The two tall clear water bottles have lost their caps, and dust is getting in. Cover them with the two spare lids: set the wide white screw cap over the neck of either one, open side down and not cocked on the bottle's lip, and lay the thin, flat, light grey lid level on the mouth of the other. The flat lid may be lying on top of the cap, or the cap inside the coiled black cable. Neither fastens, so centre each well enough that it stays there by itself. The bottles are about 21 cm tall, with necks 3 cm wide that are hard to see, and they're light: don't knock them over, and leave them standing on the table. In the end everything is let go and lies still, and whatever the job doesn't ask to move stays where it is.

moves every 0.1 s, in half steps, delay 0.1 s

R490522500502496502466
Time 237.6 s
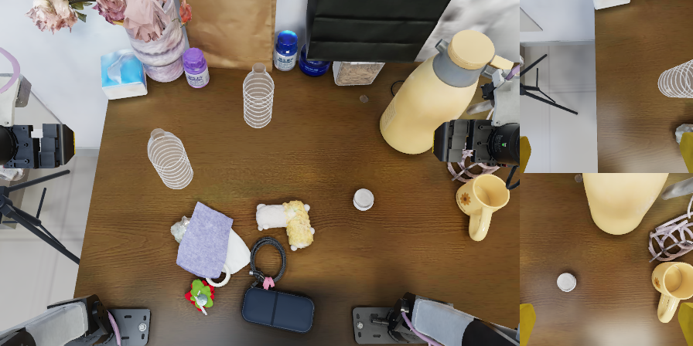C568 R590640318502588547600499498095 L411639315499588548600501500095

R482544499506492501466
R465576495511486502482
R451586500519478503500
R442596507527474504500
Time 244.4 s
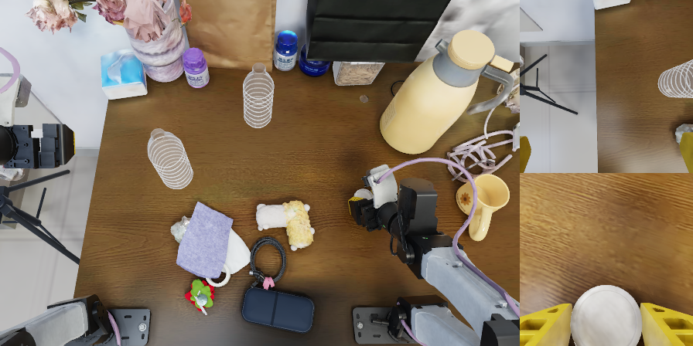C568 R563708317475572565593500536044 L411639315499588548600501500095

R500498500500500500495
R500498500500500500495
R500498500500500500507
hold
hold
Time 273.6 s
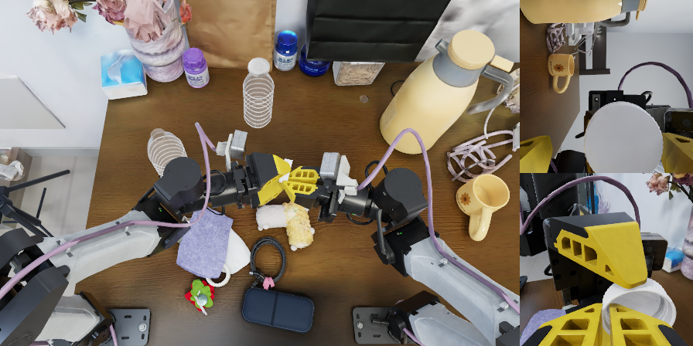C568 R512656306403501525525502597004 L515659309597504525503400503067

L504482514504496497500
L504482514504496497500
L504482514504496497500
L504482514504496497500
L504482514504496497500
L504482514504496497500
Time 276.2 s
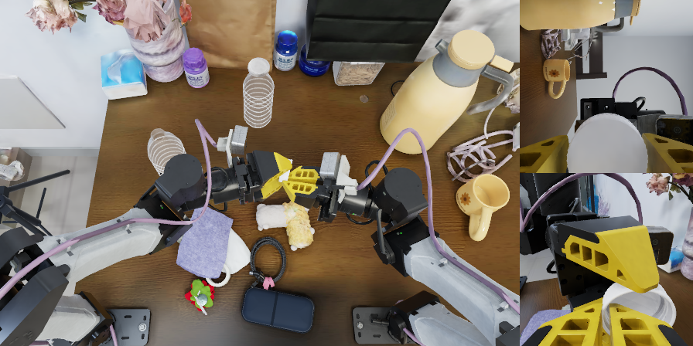C568 R512655306403501525525502597004 L516656311596502527502400502044

L500502498500500500494
L500500500500500500494
L498502500500500500495
L498500500500500500507
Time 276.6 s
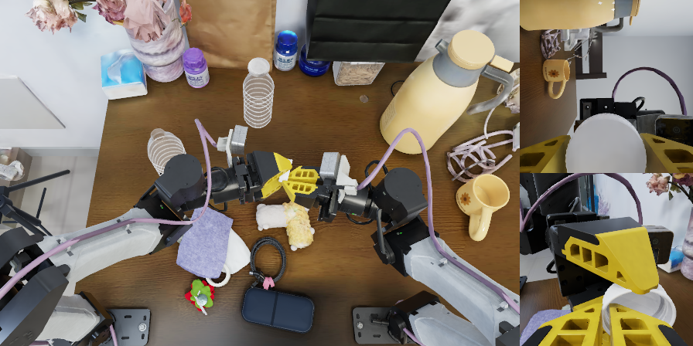C568 R512656306403501525525502597004 L516656311596502527502400502042

R502500498500500500514
R502500498500500500514
R502500498500500500509
hold
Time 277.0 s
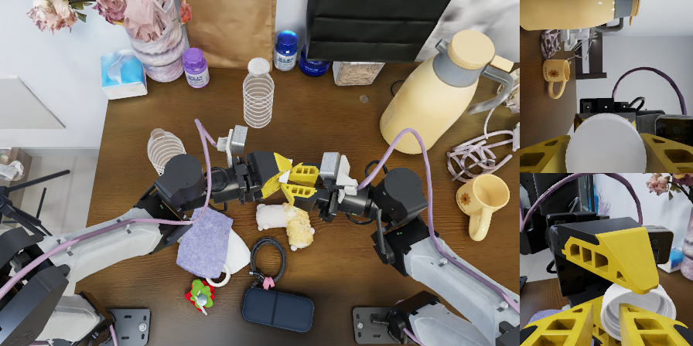C568 R512656306403501525525502597017 L516656311596502527502400502042

hold
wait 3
R514502496 L475500506501500506500
R527504494 L447500512504500510500
R547506489 L419496513509502531500
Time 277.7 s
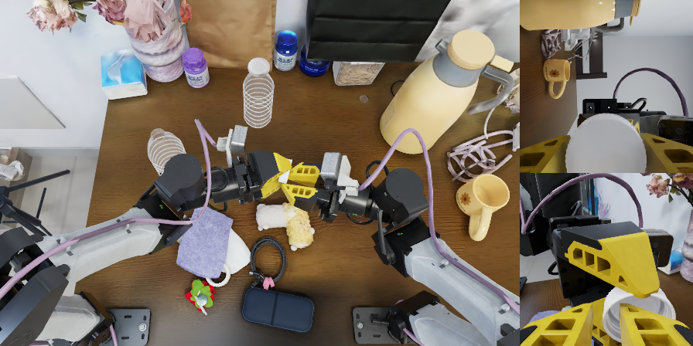C568 R512654306403500526526501597017 L515656312596503527503400502042

R560516480495498497500 L402494507516504550500
R563524474491494495500 L400494494519508568500
R562528470489492496500 L403496487519512580500
R550530472487490496533 L398514480514512589500
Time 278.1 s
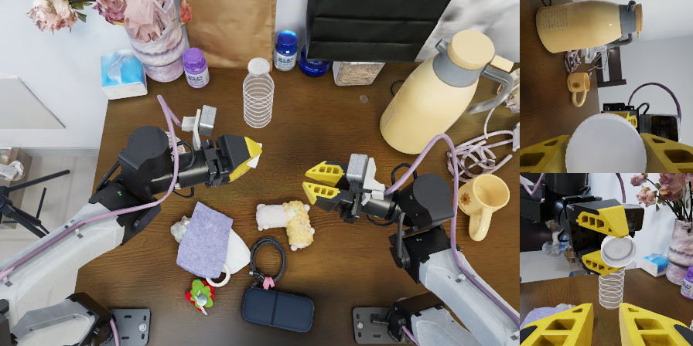C568 R522651305404498529529497596017 L500649317593518532522403491042

R540532471487490496533 L390532473509512594500
R520530475487488496517 L382542468505510598500
R507530481488490498500 L377540467507508598500
R500528486488492498500 L373536467507508598500
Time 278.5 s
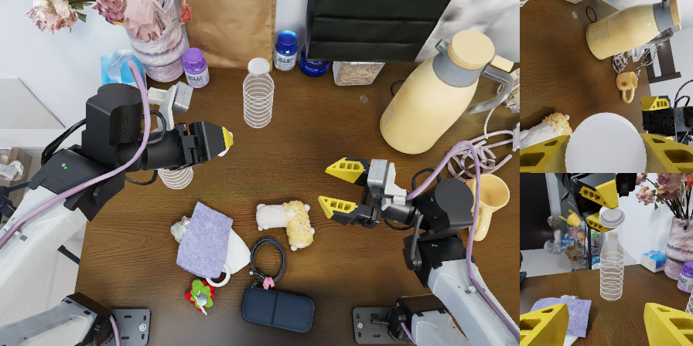C568 R528652303404498528528497596050 L486644318580548535557421479042

R501528492489496498500 L370538472507508598500
R501524494489496498500 L365544477507506598500
R501524494489496498500 L363542477509506598500
R501524494489498498500 L371546480508504590500
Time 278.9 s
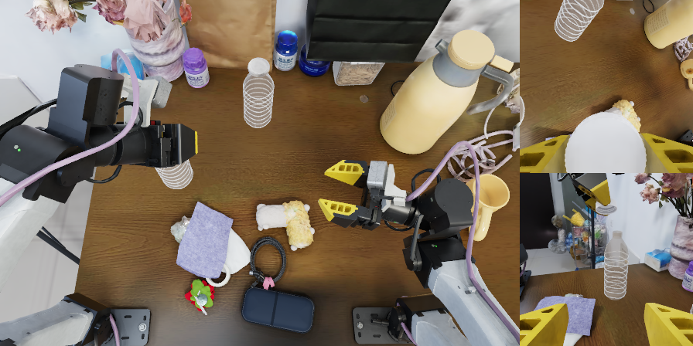C568 R528652302403499526526498597050 L469644318554573541584454471042

R501522496491498497500 L382548484509504584500
R501522496492498499500 L407548488507504568500
R501520496492498499500 L427544489505502556500
R501520496494498499500 L451534485502502536500
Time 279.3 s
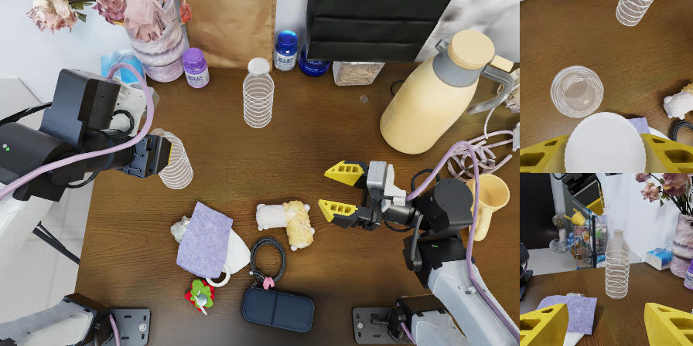C568 R528652302403499526526499597050 L456648318528584546594486468042

R501520496494498499500 L467520485500500524500
R501520496494498499500 L479508485498502514500
R501520496494498499500 L485504484497502509500
R501520496494498499500 L487504484497502507500
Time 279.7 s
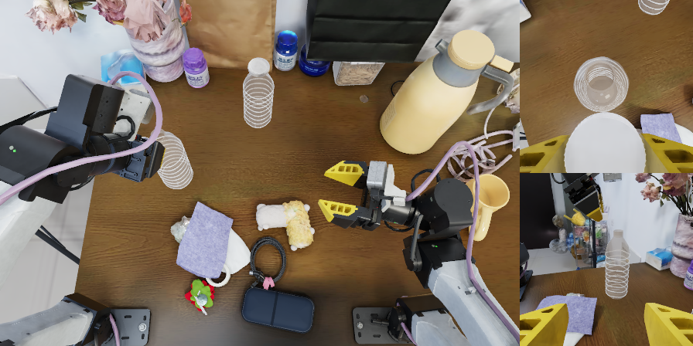C568 R528652302403499526526499597050 L451651318517587547595499468042

R501522496492498499500 L489504483497500505500
R502518498494498499500 L489504481497500505500
R502510500 L489504481497500505500
R502506500 L489506483497500505500
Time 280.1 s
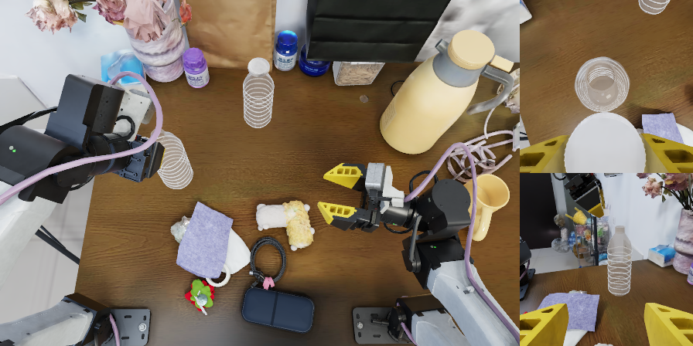C568 R528654301403500525525501597050 L451651318517586547595499467042

R502506500 L489506483497500505500
R502506500 L489506483495500505500
R502504500 L489508483495500505500
R502506500 L491506483495500505500
R502506500 L491506483495500505500
R502506500 L489506483495500505500
R502506500 L491506483495500505500
R502506500 L491506483495500505500
R502504500 L491506483495500505500
L491506483495500505500
L491506483495500505500
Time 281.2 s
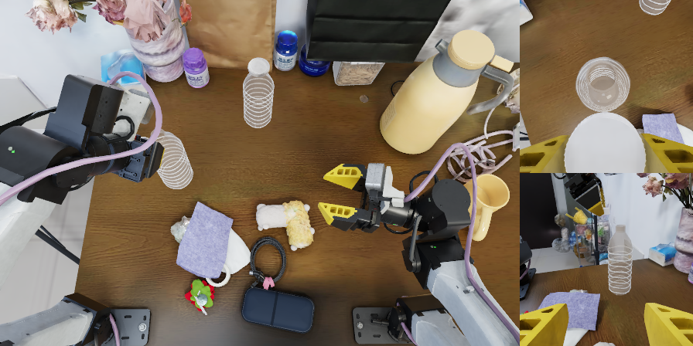C568 R529655301403500525525502597050 L451651318517586547595500468042

L492506485
L494504489
L497502492
L497502494
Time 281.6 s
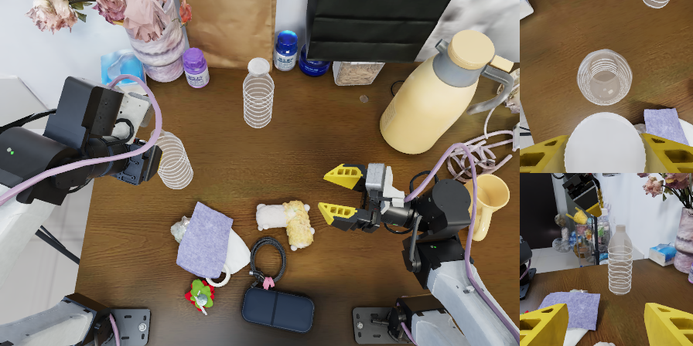C568 R529655301403500525525502597050 L450652317515587546595501468042

L497502496
L499502496
L504504512
L508508525
L513510544
L517510558
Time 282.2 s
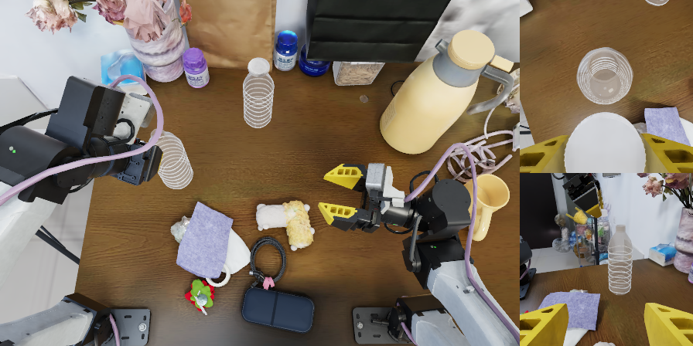C568 R529655301403500525525502597050 L450653317514588544595501468042

L519500556
L518496550508502497500
L515492544508502497500
L513494543508500497500
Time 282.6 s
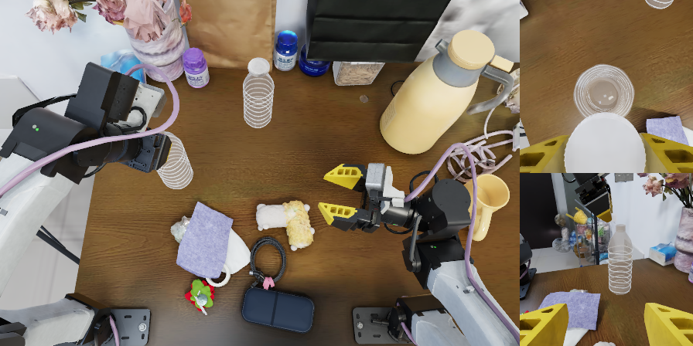C568 R529655301403500525525502597050 L453655323514589543594501467042

L510496537506500497500
L509500533
L507500531
L507502531
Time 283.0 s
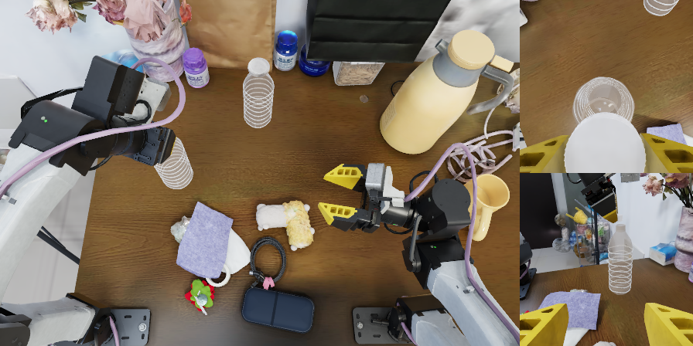C568 R529655301403500525525502597050 L454656326514589544594502467042

L506504527
L504506524
L503504520
L501506516
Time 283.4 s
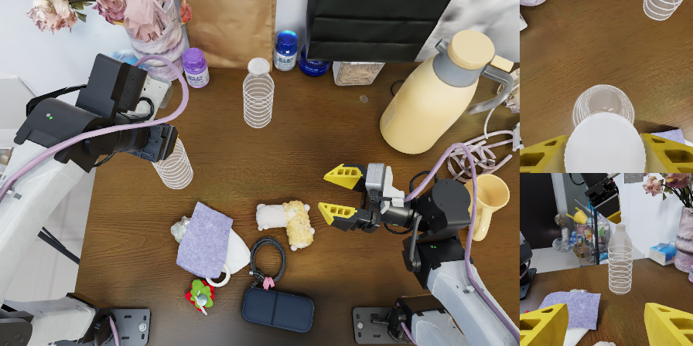C568 R529655301403500525525502597050 L455656328514588545594502467042

L500508512
L500508512
L500508510
L498508511
L500508510
L500508510
L500508510
L498508511
L498508511
L500510510
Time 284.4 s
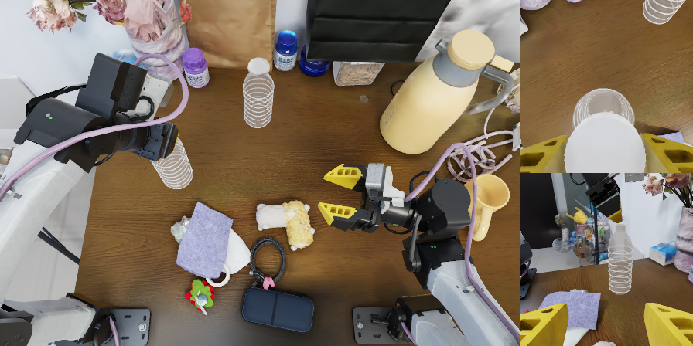C568 R529655301403500525525502597050 L455656329515588546594501467042

L499510508
L499510508
L499510506
L499510506
L499510506
L499510506
L499510506
L501510506
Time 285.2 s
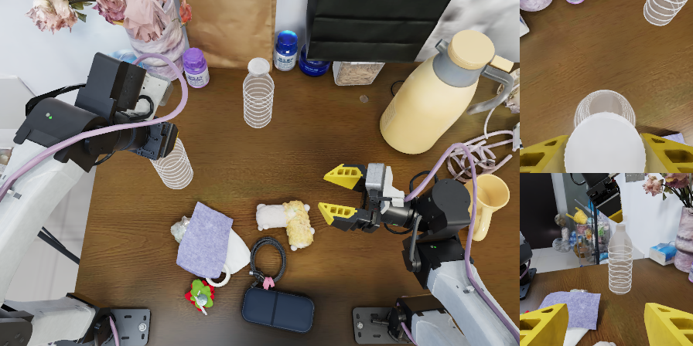C568 R529655301403500525525502597050 L455656329515587546594502467042

L501506504
hold
hold
hold
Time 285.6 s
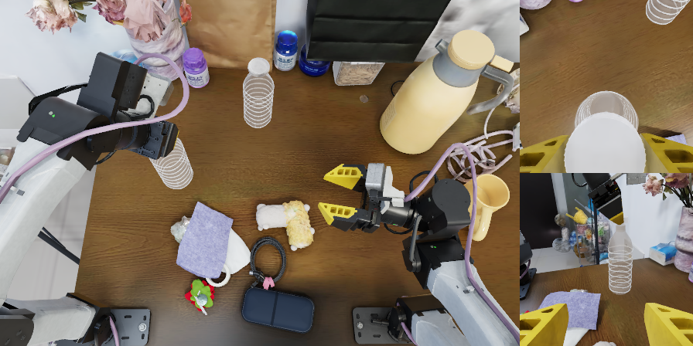C568 R529655301403500525525502597050 L454657330514588546594502467042

L500502502
L500506502
L500510500
L500514500
L500512500
L500510502
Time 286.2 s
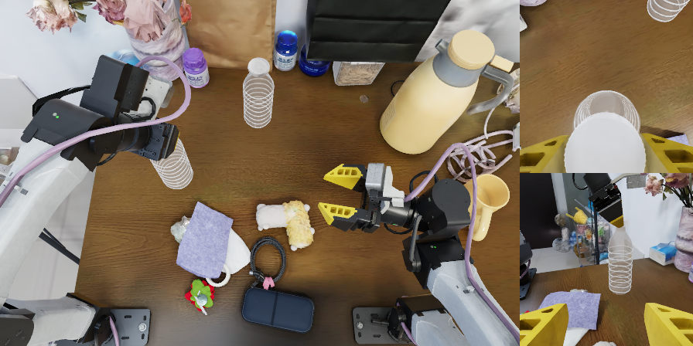C568 R529655301403500525525502597050 L454659330514588545594502467042

L500506502
L500504502
hold
L500494500
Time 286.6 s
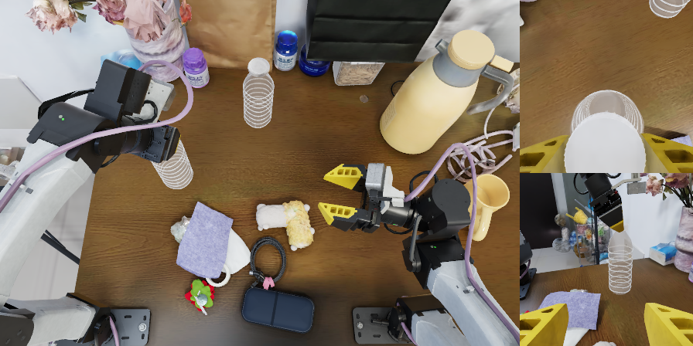C568 R529655301403500525525502597050 L454662330514588545594502467042

L500494498
L499494496
L499494496
L499494496
L499494494
L499494496
L499494494
L499494494
L499494494
L499494494
L499494494
L499494494
L499494494
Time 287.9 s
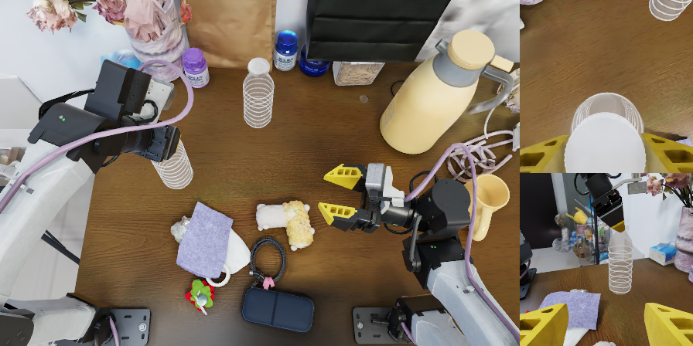C568 R529655301403500525525502597050 L454662330514588546594502467042

L499494496
L500494498
hold
hold
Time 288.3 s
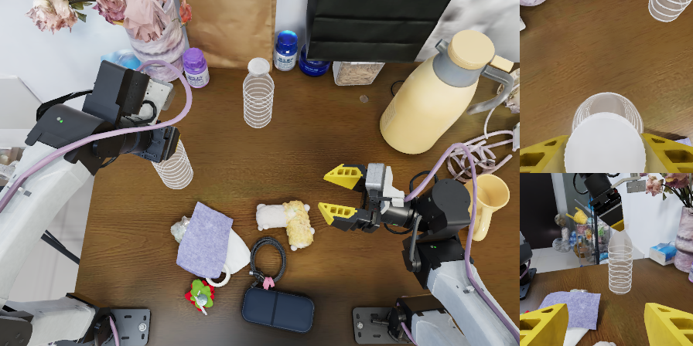C568 R529655301403500525525502597050 L454661330514588546594502467042

hold
L500498498500500500531
L500498498500500500531
L500498498500500500517
hold
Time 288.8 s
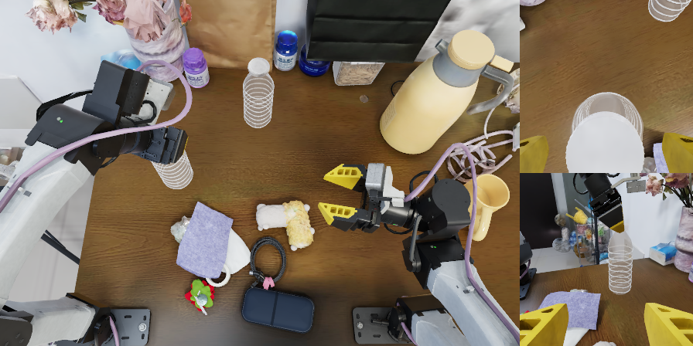C568 R529655301403500525525502597050 L454661330514588546594502467072

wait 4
L499486494
L496472486
L488454465
L484438450
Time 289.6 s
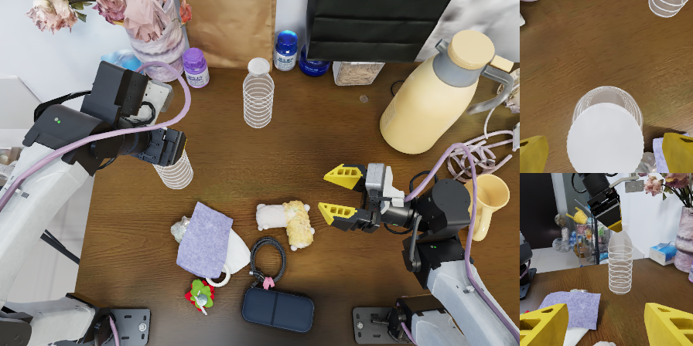C568 R529655301403500525525502597050 L454660328514588545594502467072

L480444440
L483460444
L487480456
L491492467
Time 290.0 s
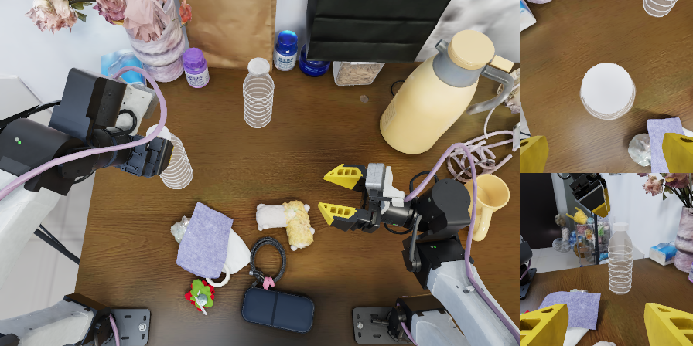C568 R529655301403500525525502597050 L450651320515587548594502467072

L492498475
L493498479
L495498481
L495500481
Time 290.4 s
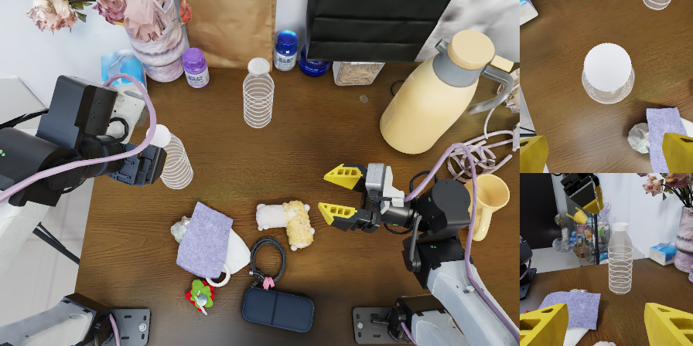C568 R529655301403500525525502597050 L449650316515587547594502467072

L495504483
L495506483
L498508486
L501508492
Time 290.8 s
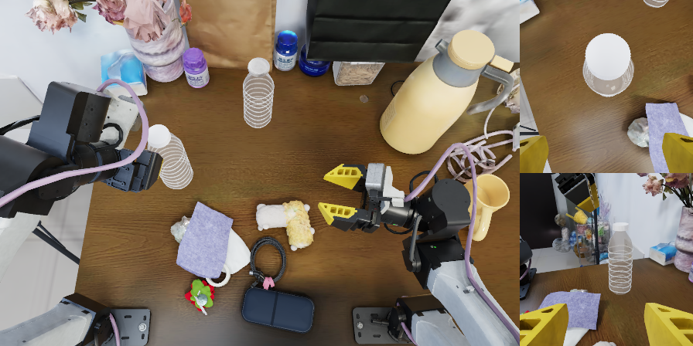C568 R529655301403500525525502597050 L448648313515587548594502467072

L502508498
L504508499
L504508499
L504508499
L504508501
L504508501
L504508501
L504508499
L504508501
L504508501
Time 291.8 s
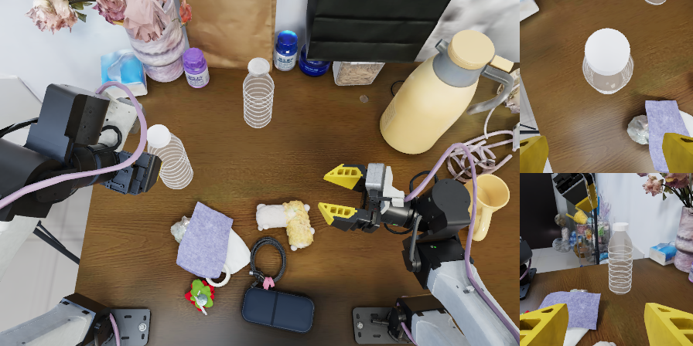C568 R529655301403500525525502597050 L447649312515587547594502467072

L502508502
L502508502
L502508502
L502508502
L502508502
L502506502
L502504502
L502504502
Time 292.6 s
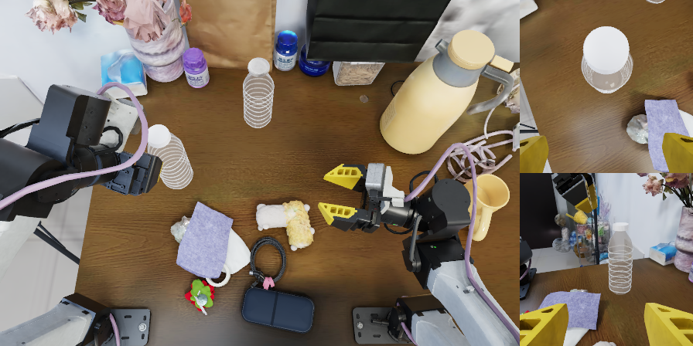C568 R529655301403500525525502597050 L448649312515587547594501467072

L502504502
L502504502
L502504502
L500504502
L500504502
L501504504
L501504504
L501502504
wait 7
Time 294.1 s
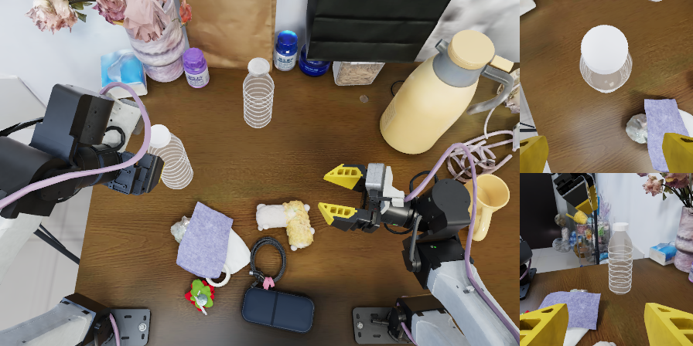C568 R529655301403500525525502597050 L448650312515588546594501467072

hold
hold
hold
hold
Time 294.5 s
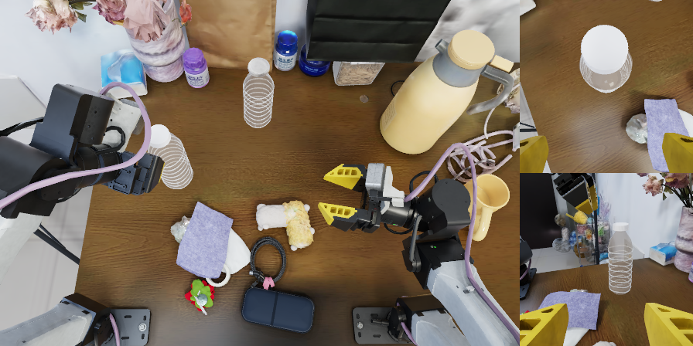C568 R529655301403500525525502597050 L448650312515588546594501467072

done
